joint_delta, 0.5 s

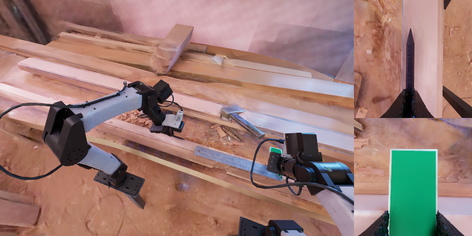R joints 20 54 48 -56 11 15, 225 -265 160, 50 -3 -86, 1 -100 4, 40. L joints -20 78 61 -61 26 67, 218 151 142, 0 -47 -88, -100 0 -1, 6. Camera -122 3 742, 57 20 -80, 34 -94 1

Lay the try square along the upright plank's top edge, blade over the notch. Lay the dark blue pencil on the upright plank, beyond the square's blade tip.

R503510500503515507460 L496495494495504494494
